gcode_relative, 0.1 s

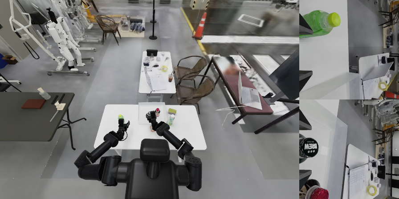R 616 23 141, 88 23 -42, 25 -97 0, 67. L 509 287 142, 89 -2 -46, -2 -100 0, 62. Camera -85 22 1290, 62 1 -78, 3 -100 1

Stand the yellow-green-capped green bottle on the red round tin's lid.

T1 G91 G1 X-22.6 Y-22.0 Z1.4 A-0.1 B0.1 C-0.1 S68.3
T2 G91 G1 X2.1 Y18.5 Z8.0 A0.0 B-0.7 C0.2 S61.5
